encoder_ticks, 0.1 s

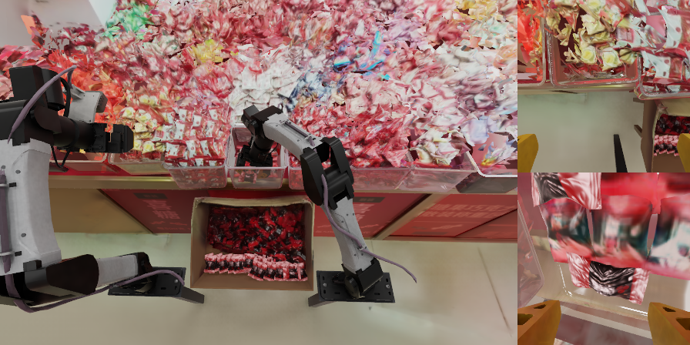R joints 34 137 117 -70 -22 38, 347 13 49, -22 31 -92, -10 -95 -30, 57. L joints 13 76 98 -83 6 12, 276 343 328, 51 2 -86, -1 -100 -2, 94. Camera -92 -38 835, 49 2 -87, 2 -100 -1
2436,3610,3374,1252,1797,2478,57,2191,2910,3168,1105,2116,2184,94

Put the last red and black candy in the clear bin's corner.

2434,3524,3442,1202,1852,2465,57,2191,2910,3168,1105,2116,2184,94
